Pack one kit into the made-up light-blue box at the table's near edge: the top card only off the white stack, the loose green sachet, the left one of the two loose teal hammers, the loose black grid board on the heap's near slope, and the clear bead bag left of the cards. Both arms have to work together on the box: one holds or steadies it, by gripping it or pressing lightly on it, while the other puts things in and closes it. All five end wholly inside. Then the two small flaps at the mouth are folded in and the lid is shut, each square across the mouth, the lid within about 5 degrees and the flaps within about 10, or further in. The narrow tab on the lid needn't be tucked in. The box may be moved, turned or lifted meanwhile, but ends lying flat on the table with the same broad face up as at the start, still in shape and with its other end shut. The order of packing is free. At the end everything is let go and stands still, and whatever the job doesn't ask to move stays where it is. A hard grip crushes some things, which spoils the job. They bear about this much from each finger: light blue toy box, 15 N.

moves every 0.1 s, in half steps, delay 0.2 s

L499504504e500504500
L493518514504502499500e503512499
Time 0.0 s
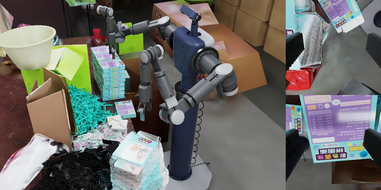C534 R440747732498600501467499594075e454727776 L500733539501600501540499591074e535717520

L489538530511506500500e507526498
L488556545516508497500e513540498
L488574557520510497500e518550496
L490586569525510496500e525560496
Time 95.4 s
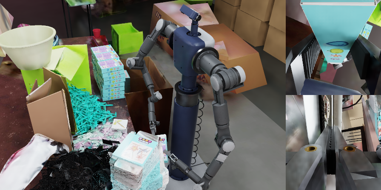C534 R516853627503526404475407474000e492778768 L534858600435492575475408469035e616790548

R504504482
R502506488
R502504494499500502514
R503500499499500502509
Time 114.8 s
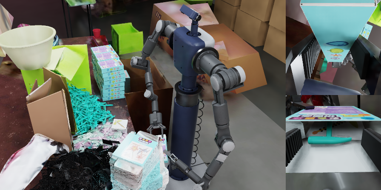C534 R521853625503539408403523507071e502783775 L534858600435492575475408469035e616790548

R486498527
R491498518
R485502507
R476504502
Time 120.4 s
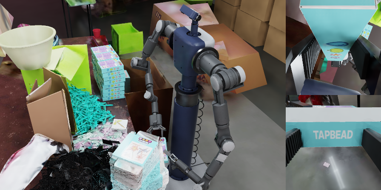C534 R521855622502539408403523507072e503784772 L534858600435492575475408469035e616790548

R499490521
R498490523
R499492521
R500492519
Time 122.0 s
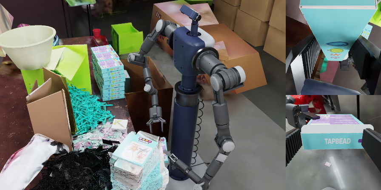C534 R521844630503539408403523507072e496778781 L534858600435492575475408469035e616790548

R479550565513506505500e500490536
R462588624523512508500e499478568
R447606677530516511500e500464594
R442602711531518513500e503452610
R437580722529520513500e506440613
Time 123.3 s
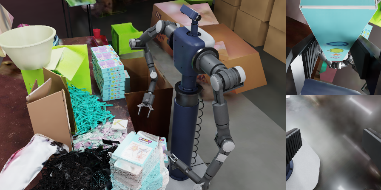C534 R497870707471566431407499538072e498757820 L534858600435492575475408469035e616790548

hold
L496498511497502503500e497502503
L486492544492508512500e499504510
L477482583486514521500e500508519
L463466614481516529500e505508527
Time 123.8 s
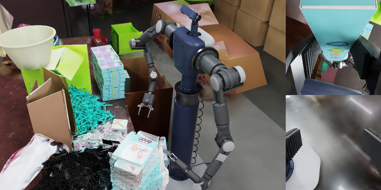C534 R497870707471566431407499538072e498757820 L533858603436492577477407471035e616790549

L460444634480516539500e510510531
L460426641480514544500e509510533
L462412635484510543500e509508533
L469406616488506540500e510508531
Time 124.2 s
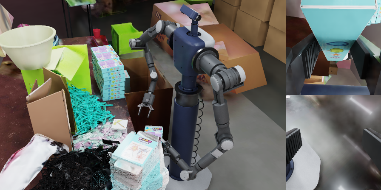C534 R497870707471566431407499538072e498757820 L525850627447491584498401488035e617792554

L476418589493502531500e508506524
L486446552497500520500e503504514
L495478520499502508500e502502507
L501496504
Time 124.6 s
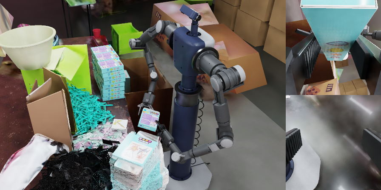C534 R497870707471566431407499538072e498757820 L519833649454485587524403497035e618793560

hold
hold
hold
L492500504499498497500e503500503
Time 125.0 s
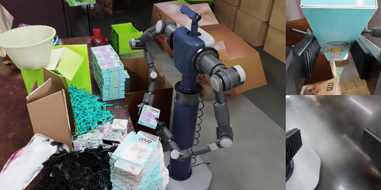C534 R497870707471566431407499538072e498757820 L519831652455485588527404497035e618794561

L474498518499492496500e502502513
L454492539501486496500e497506526
L436488554502482494500e490508539
L423482562501478490500e489508547
L414476567502476488500e489508555
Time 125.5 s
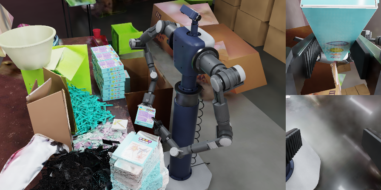C534 R497870707471566431407499538072e498757820 L511832656447487584523403500035e618794565

L416472568505476487500e485506560
L420470563505476485500e485504560
L430468558504478484500e486502557
L441470551504482484500e487500553
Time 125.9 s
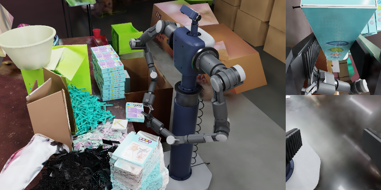C534 R497870707471566431407499538072e498757820 L492829668431493572512401502035e615796576

L454474541505484487500e488500547
L466478530503488491500e490498535
L482486519502494494500e493498521
L493492508e497500509
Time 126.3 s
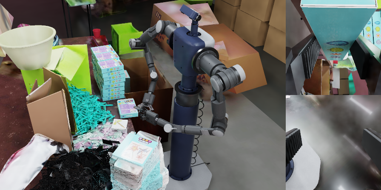C534 R497870707471566431407499538072e498757820 L480824678421500562501400501035e613796585

L499498504
hold
hold
hold
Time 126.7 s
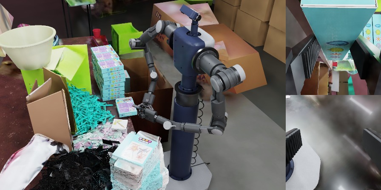C534 R497870707471566431407499538072e498757820 L478823679420501560499400501035e612796588

L492508497
L482516496
L482520498
L482512496
L491510497
L496512499
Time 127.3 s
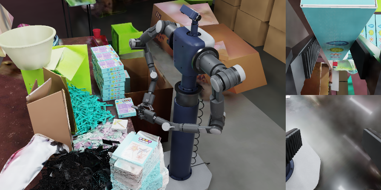C534 R497870707471566431407499538072e498757820 L477826680420501561499400500035e610796589

L498512499
L499508502e489500494
L500506500502500501532e491502490
L500504500500502500532
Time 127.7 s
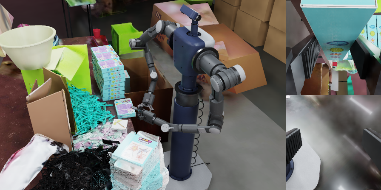C534 R497870707471566431407499538072e498757820 L476827680420500560500400500035e608795590

L500504500500502500523
L499506496501500498509
L499512496499498497507
L501510496498500499506
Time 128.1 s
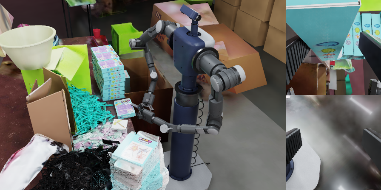C534 R497870707471566431407499538072e498757820 L475824681421497562503400498059e606796589

L501510496499500497506
L505514498499498497506
L511514498499500497506
L521514501499500497506
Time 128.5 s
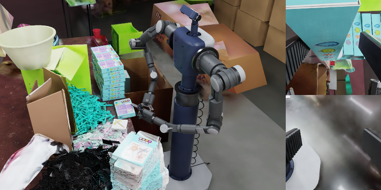C534 R497870707471566431407499538072e498757820 L475824681421497561503400498059e607796589

L528512504501500498506
L528504506
L524502504
L522502504
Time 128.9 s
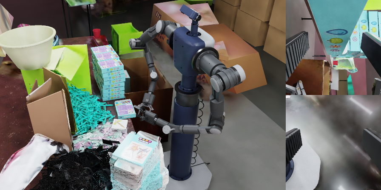C534 R497870707471566431407499538072e498757820 L479828681421500561500400500064e610796590

L520502505
L518502504
L516492504
L516482504
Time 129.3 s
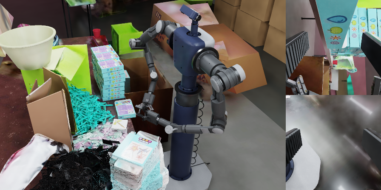C534 R497870707471566431407499538072e498757820 L483828681421500561500400499064e614795590

L518476504
L518476504e514502479
L518478504e514500479
L514488503
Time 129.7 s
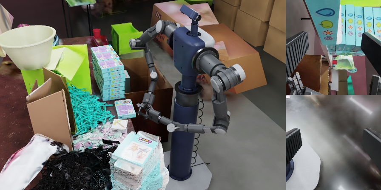C534 R497870707471566431407499538072e498757820 L486824681420500560500400500064e618795589

L506496500
hold
hold
hold
